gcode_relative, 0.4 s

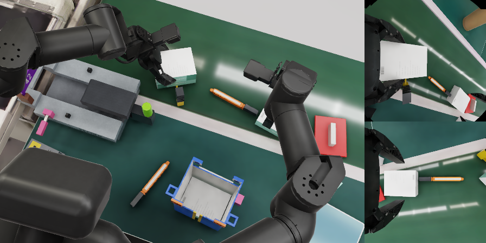R 565 -335 59, 0 0 -100, 98 -20 0, 108. L 599 14 45, 24 -43 -87, -87 -50 1, 98. Camera 51 -217 1200, 32 11 -94, 34 -94 0

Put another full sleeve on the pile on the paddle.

T2 G91 G1 X5.0 Y0.9 Z0.9 A0.0 B-0.7 C0.5 S93.3
